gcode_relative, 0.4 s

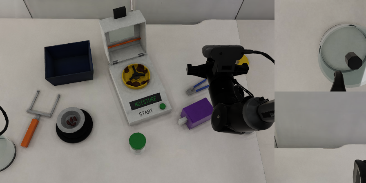R 423 -180 181, 97 2 -23, 2 -100 1, 0. L 185 398 123, 13 3 -99, 24 -97 0, 48. Camera 3 7 713, 49 1 -87, 1 -100 0

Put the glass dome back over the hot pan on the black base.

T1 G91 G1 X0.0 Y0.0 Z0.0 A0.0 B0.1 C0.0 S0.0
T2 G91 G1 X-0.2 Y0.3 Z-0.3 A0.0 B0.0 C0.0 S48.3
